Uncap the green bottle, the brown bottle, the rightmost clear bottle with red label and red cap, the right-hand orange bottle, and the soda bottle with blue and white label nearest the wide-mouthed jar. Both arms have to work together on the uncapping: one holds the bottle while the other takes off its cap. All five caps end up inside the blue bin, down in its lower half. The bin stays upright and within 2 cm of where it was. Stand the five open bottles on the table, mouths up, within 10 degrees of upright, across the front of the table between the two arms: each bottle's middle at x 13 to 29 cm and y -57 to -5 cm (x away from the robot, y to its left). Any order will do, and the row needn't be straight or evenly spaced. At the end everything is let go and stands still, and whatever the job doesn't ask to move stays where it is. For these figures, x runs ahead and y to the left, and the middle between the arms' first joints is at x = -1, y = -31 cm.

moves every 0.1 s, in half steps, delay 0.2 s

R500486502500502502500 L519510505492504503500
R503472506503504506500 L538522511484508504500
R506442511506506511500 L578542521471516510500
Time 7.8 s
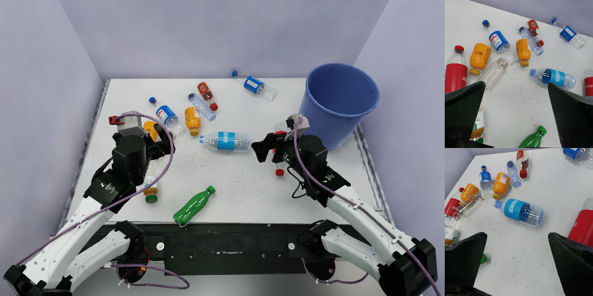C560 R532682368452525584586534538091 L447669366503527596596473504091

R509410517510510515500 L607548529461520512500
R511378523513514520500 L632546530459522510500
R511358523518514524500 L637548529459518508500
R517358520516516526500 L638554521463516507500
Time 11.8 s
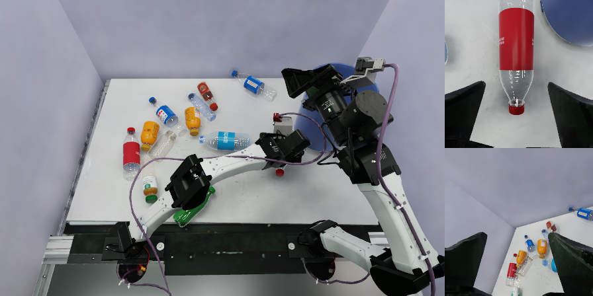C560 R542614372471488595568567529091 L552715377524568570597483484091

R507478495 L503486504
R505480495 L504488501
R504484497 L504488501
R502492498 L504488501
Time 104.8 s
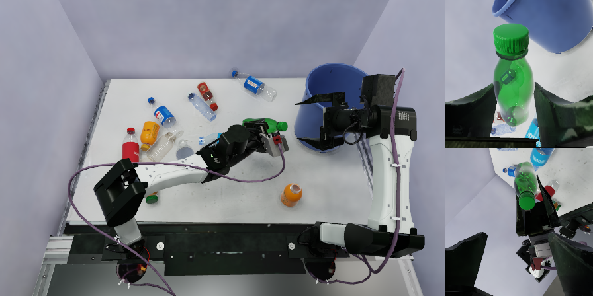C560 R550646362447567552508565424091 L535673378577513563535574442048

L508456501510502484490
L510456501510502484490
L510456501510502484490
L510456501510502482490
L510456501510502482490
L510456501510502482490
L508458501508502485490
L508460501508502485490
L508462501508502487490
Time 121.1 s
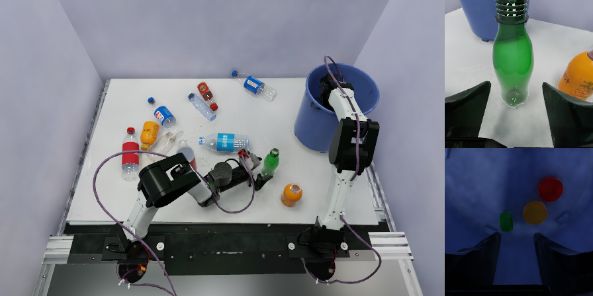C560 R589718405515598515560503420049 L536714360590500544544499410074

R528294540549484491500 L396368495502486484500
R515316520542488496500 L406348522497480480500
R498332502535488501500 L417350540489474481500
R477344481529486504500 L429366557482470488500
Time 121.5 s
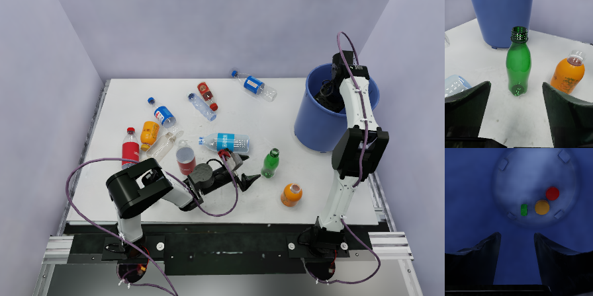C560 R592691412518591538566517427049 L522694358587489548548498412074

R459342469531480504500 L437384566477468495500
R442346462535474501500 L432386574478462499500
R425346454538470501500 L422388576478458501500
R396350454544458496500 L393414570475454506500
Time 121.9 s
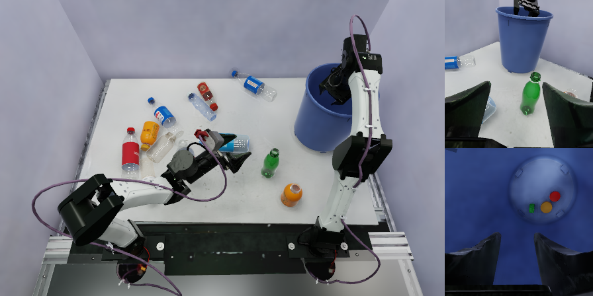C560 R590676410516587547569524431049 L512668365579480559558490419074

R376358455548450493500 L368432565471448506500
R362390453546448495500 L342472553463444507500
R355420458542448500500 L328498541458442504500
R357452458537452507500 L322530524454440501500
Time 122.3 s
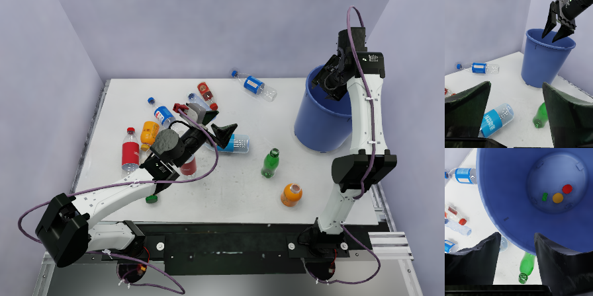C560 R572659402508578562582531451049 L495652375563483576574483435074

R359468462536456513500 L320550512451440497500
R363480459537458519500 L325568491451440495500
R362482457542458522500 L327586476449440493500
R367476459546460526500 L336610459445442498500
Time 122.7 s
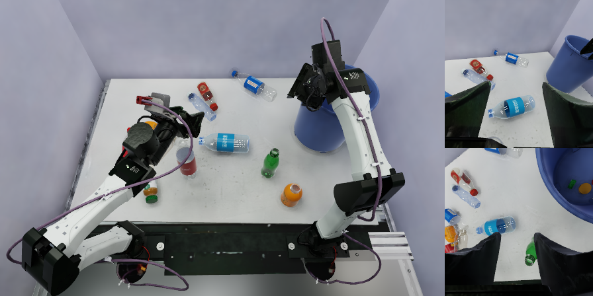C560 R551661391492574567590534473049 L469651378538495593588471463074

R369470462548462527500 L343630448441442500500
R374462466551464531500 L362656439432446508500
R378462465553468533500 L379672431427452511500
R388460466552470535500 L408690422420462518500
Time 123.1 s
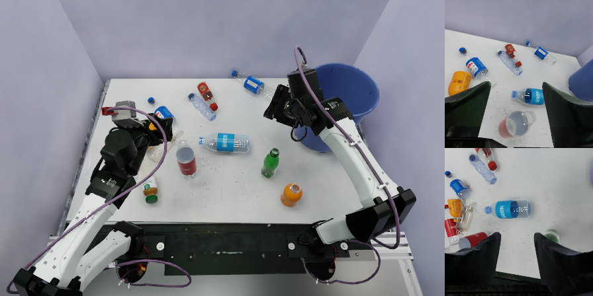C560 R533667380473566571591541496049 L446661372511511599593463494074

R396454468552474535500 L427704415412472523500
R413446472548478538500 L450708406409484527500
R423444473546480538500 L459702399407490530500
R438444475540482537500 L467680400413496529500
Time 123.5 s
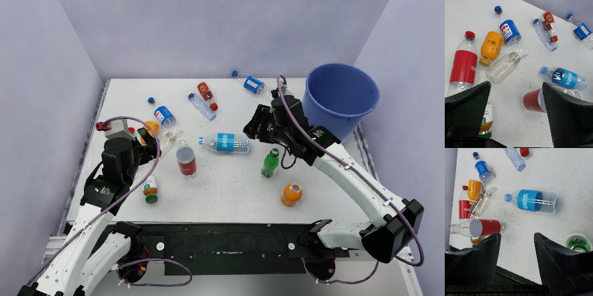C560 R518672370456552573586549517049 L436684362497544590594471517074

R448442475535486535500 L474658401421498528500
R459440484531490530500 L480618414437500523500
R468442488526492527500 L483588426450500519500
R478444499522496523500 L480554446468498515500
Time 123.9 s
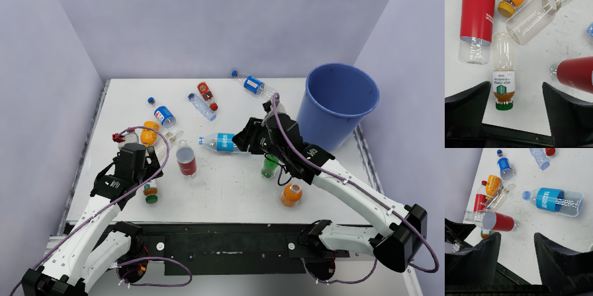C560 R510673364445541573579555529049 L434707352490573568596490525074

R487446506519498519500 L480532460479498511500
R491450507516498516500 L482520470487496510500
R493452505514498514500 L482514474489498510500
R493454505514498514500 L484514476489498510500
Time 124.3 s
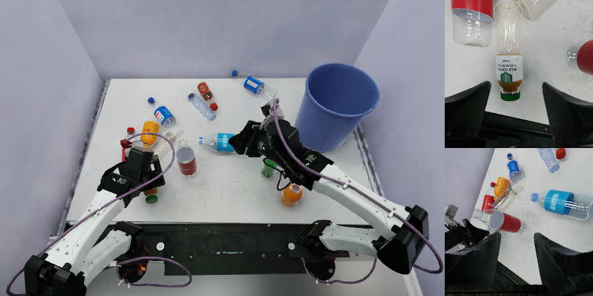C560 R508671364443536574576556532049 L434712348489579560597495525074

R492456503514498512500 L482514476489498510500
R492456503514498512500 L482512476489498510500
R494456503512498512500 L482514476489498510500
R494456503512498512500 L482514476489498510500
R494456503512498512500 L482514476489498510500
R494456503512498512500 L482514476489498510500
R494456503512498512500 L482512476489498510500
R494456503512498512500 L485512478491498507500
R494458503512498512500 L488508484493498507500
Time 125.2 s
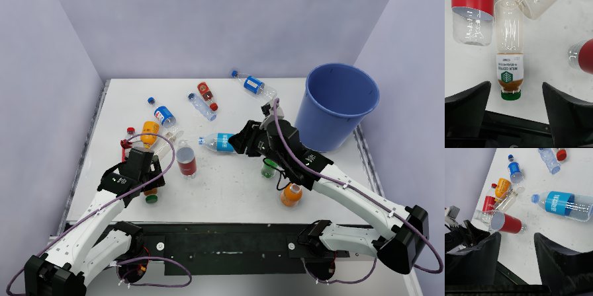C560 R508671364443535574576557532049 L433713347488580559597496525074

R494466503510498511500 L490506489495498505500
R494478503507498507500 L493504491
R494490503 L493502493
R496494503 L493502493
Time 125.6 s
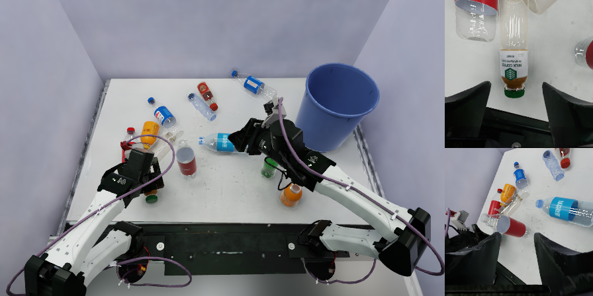C560 R508667364441529576573559535049 L432714346486581558597498526074

R496496501 L495502493
L495502495
L495502495
L495502495
L495502495
L495500495
L495502495
L495502497
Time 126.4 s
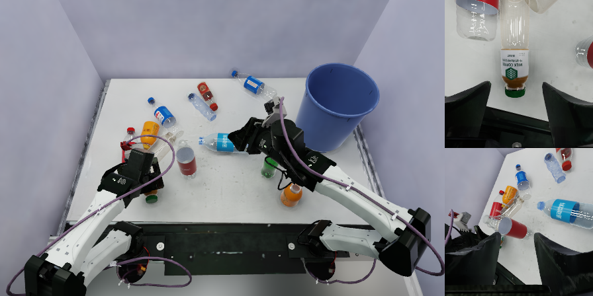C560 R508666364441528576573559535049 L432714345486581557597499526074

L495500497
L495502497
L493528509
L493548521
L492558527500498502500
L495552535
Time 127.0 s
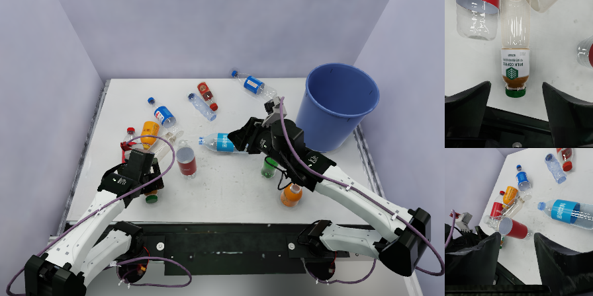C560 R508666364441528576573559535049 L432717345485582556596499526074

L499536538510502499500
L501526538512502496500
L503518536512504496500
L504516530510504497500
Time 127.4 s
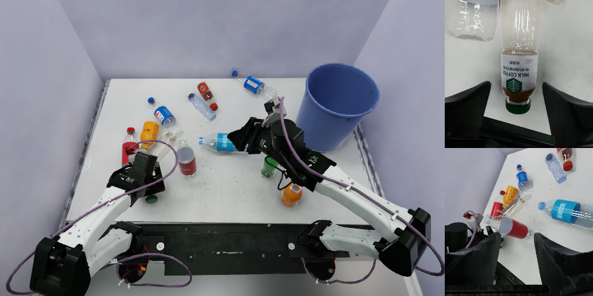C560 R508666364441528576572559535049 L430726347482583553596502528074

L504514526508504497500
L503512522508504497500
L503512522506504497500
L503514520506504497500
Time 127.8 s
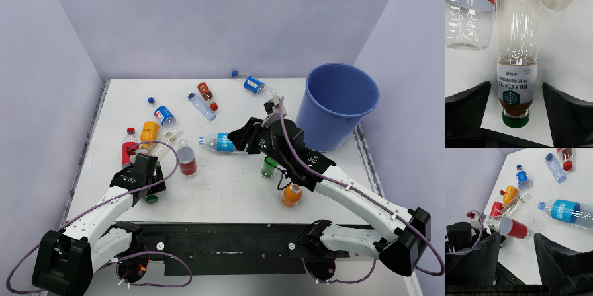C560 R507666364441528575573559535049 L430729349483582554596502528074

L503512518504504497500
L502506516504504497500
L502500514504504497500
L502498512506504497500
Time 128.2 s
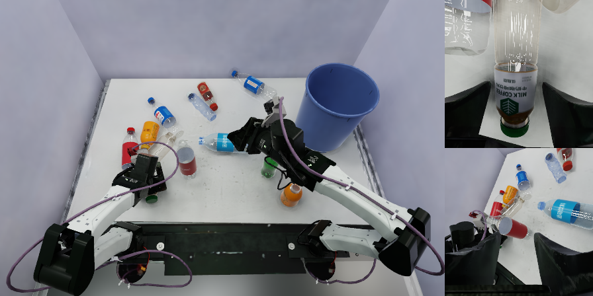C560 R507666364441528575573559535049 L430732350483582554596501528074

L501498510
L501498508
L501496510
L501496510
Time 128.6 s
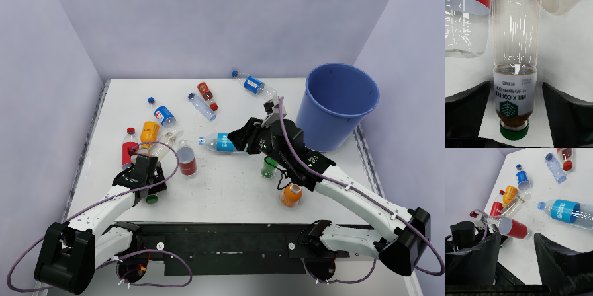C560 R507666364441528575573559535049 L430732350483582555596501528074

L501496510
L503496510
L503496508
L501496508
L501496508
L501496508
L501496508
L503496508
L503496508
L503496506
L503498504
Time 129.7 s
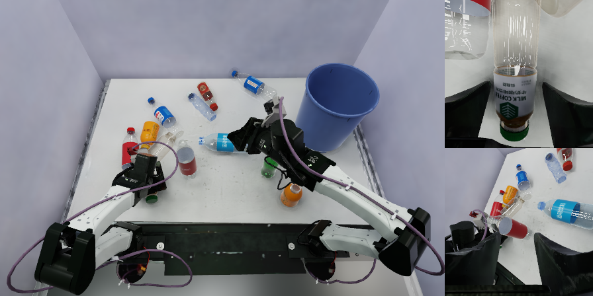C560 R507666364441528575573559535049 L430732351484581556596500528074

L501498504
L501498504
hold
hold
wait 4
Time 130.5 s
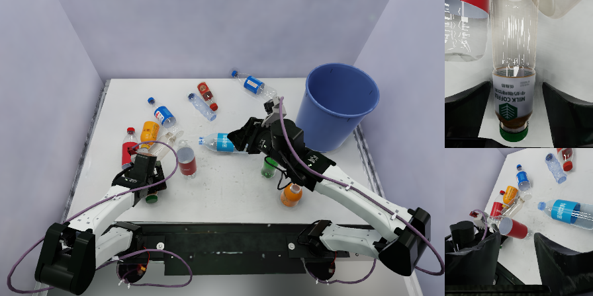C560 R507666364441528575573559536049 L430731351484581556596500527074

hold
hold
L500500500498500500460
L500500498498500500460
L500500500498500500460
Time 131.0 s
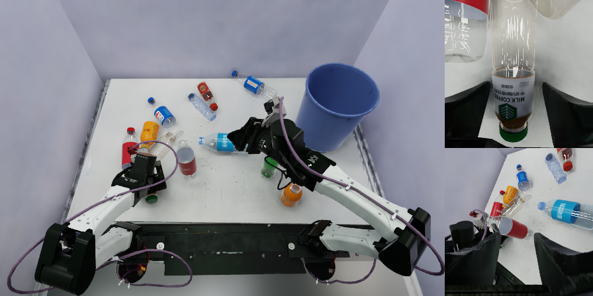C560 R507666364441528575573559536049 L430731352485581557596499527064

L500500500500500500460
L500500500498500500460
L500500500498500500460
hold
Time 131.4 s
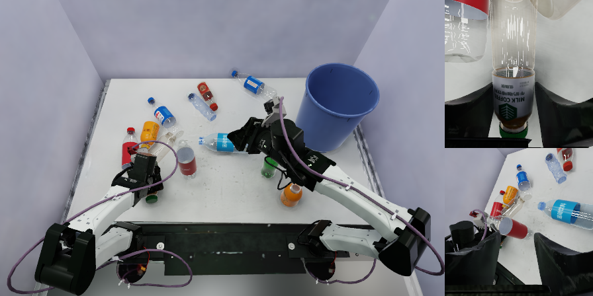C560 R507666364441528575573559536049 L430731352485581557596499527052

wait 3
L501488496
L503478493
L506454485
L507432481
L514404484506498497490
L516390486508496497490
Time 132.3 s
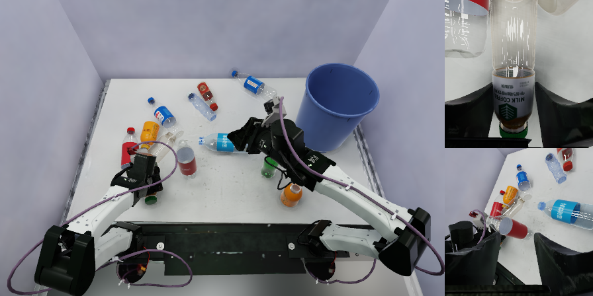C560 R507666364441528575573559536049 L430729350485582555596500526052

L517372491511488492490
L516358498514482488490
L516344512519476481490
L518338524523474477490
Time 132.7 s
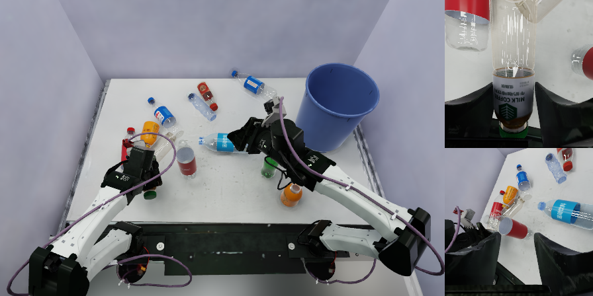C560 R507666364441528575573559536049 L434710350488579560596494526052

L521338533525472474490
L524344541524472472490
L533348550522472469490
L542354555519474465490
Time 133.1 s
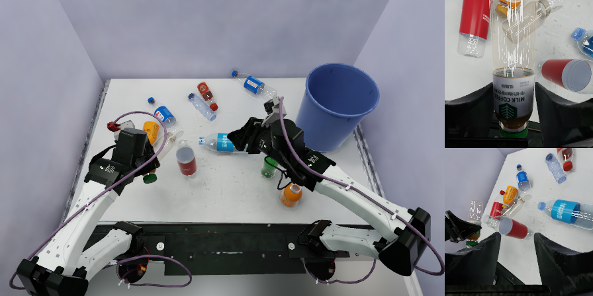C560 R507666364441528575573559536049 L438685357492571570591477534052

L564366564514476460490
L581378569510478456490
L607412571499482454490
L626442575489484455490
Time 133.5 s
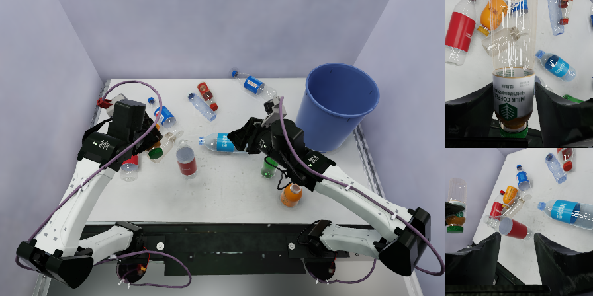C560 R507666364441528575573559536049 L446665368495567574583461540052

L639488569480486458490
L644516562472486462490
L640544545469484468490
L634556533468482472490
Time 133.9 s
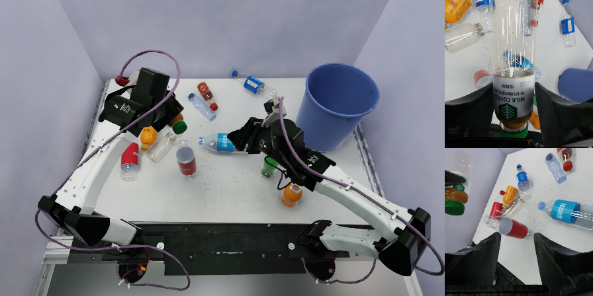C560 R507666364441528575573559536049 L466662382504573568573451548052

L615562514469482480490
L597562498470482486490
L567546488477484491490
L548530483483488494490
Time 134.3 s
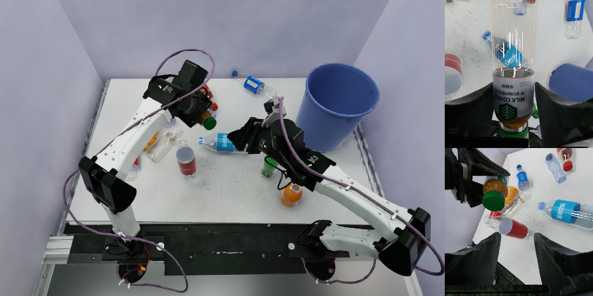C560 R507666364441528575573559536049 L485675388506584554567456560052

L528506484491490495490
L516490486497492494490
L510480488501494496490
L508480489
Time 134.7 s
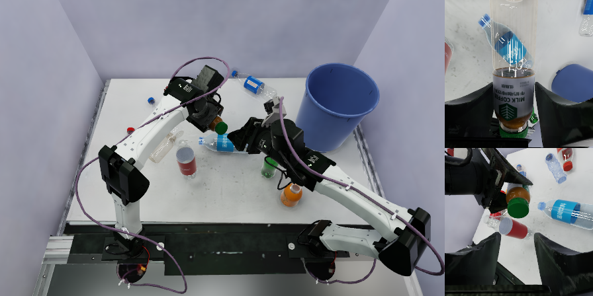C560 R507666364441528575573559536049 L490681387504588548564461567052

L508480489
L508480489
L508480489
L508480489
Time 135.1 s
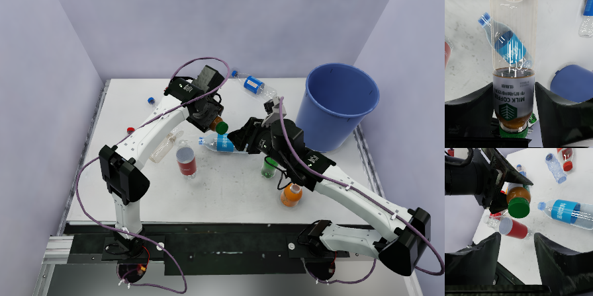C560 R507666364441528575573559536049 L490681387504588548563461567052

L508480489
L508480489
L507482491
L501486496
L494492499
L492492501
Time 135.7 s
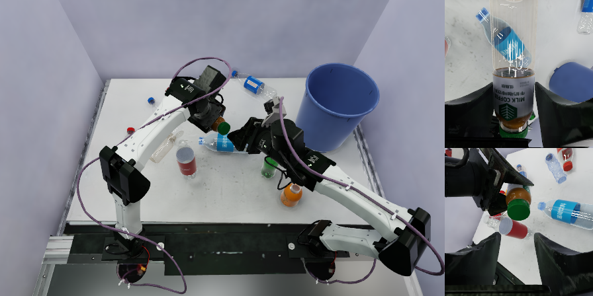C560 R507666364441528575573559536049 L492679386505588548562460567052

L494492501
L494492501
L494492503
L494492503
L494492503
L494494503
L494492503
L494494503
L494494503
L494492503
L494492503
R493506505508496489512 L496496503502500500490
R486512512515492480512 L500500500500500500490
R478518517522488471509
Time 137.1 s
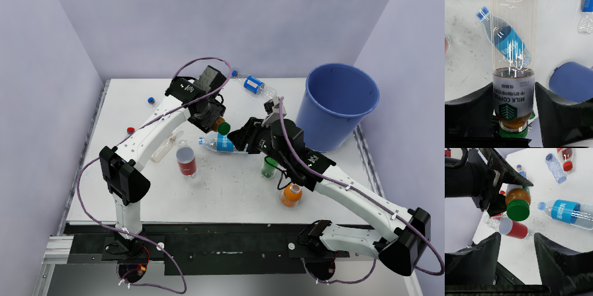C560 R507666364441528575573558536052 L492679386505588548562460567052

R472518518528486468500
R472512518532486467500
R473504520536486467500
R476498528529492476500
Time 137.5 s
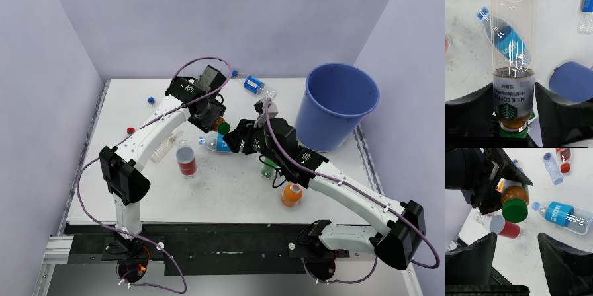C560 R504671366440531573578544545061 L492679386505588548562460567052

R478494531522496487500
R482496529513500494500
R486494526510502499500
R487492524508502501500
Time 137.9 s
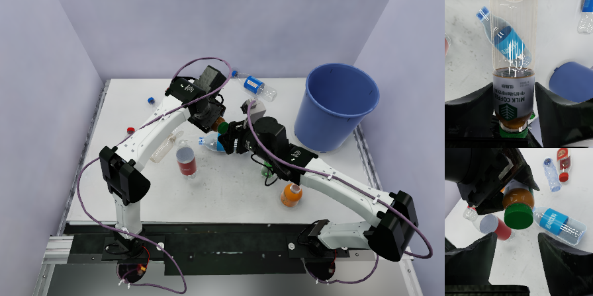C560 R501673369439531573579531553061 L492679386505588548562460567052

R487490524508502503500
R487492522507502503500
R487492520506502501500
R490492516
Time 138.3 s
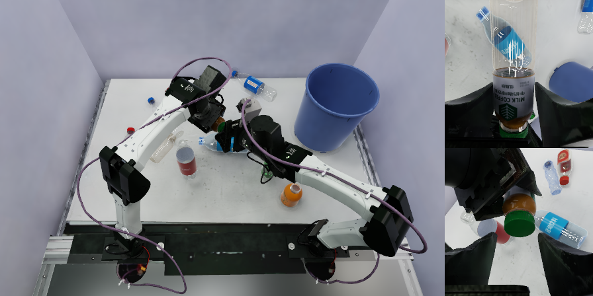C560 R499673371439530573579530553061 L492679386505588548562460567052

R494490511
R499490508
R499490508
R499490508
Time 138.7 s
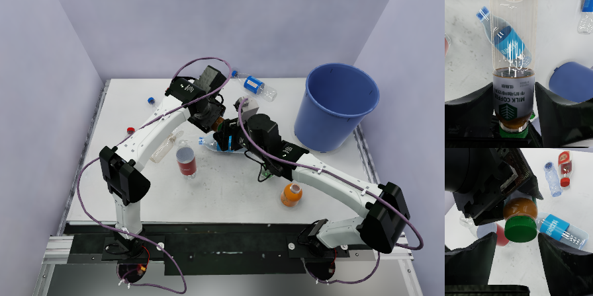C560 R498673372439530573579530554061 L492679386505588548562460567052

R499490508
R499490508
R499490508
R499492506
R499492506
R499492506
R501494506
R501496506
R501494506
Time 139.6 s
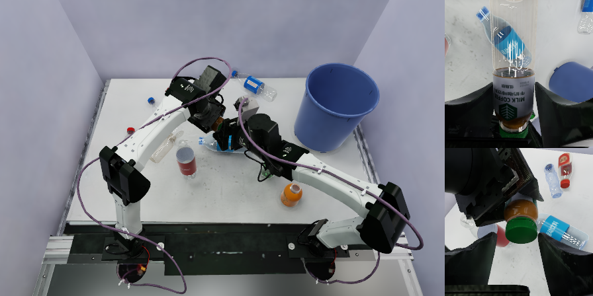C560 R497673372439529573579529554061 L492679386505588548562460567052

R501496506
R501496506
R501496506
R501496506
R501496506
R501496506
R501498504
R501498504
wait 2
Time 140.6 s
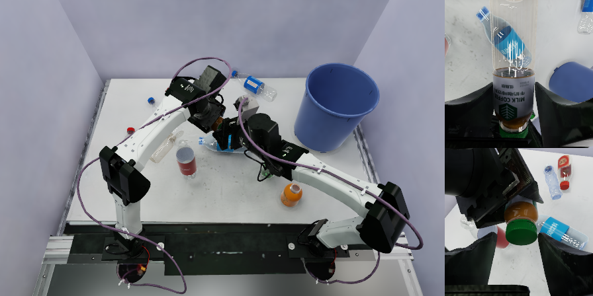C560 R497672373439528574579529554061 L492679386505588548562460567052

hold
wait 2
R505500503498500500460
R509498505498500500460
R509498505498500500460
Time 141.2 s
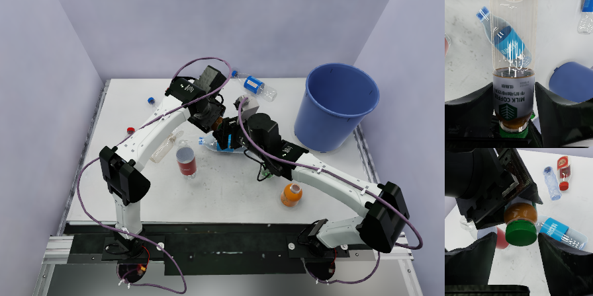C560 R497672373439528574579529554051 L492679386505588548562460567052

R504496499498498502460
R504496499498500502460
R502496500498500502460
R504496499519490477490
